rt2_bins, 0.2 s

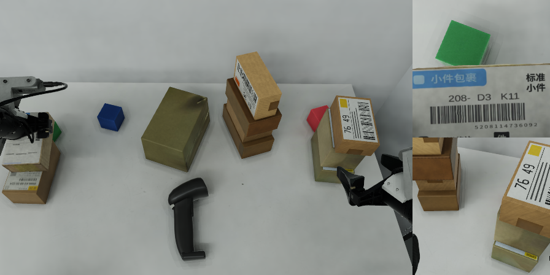R 273 -319 238, 82 24 -52, 28 -96 0, 93. L 428 370 136, 49 1 -87, 5 -100 1, 79. Camera -19 -9 779, 55 -3 -83, -1 -100 3

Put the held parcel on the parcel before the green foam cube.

0 128 128 128 128 128 128 1 125 134 127 131 131 124 149
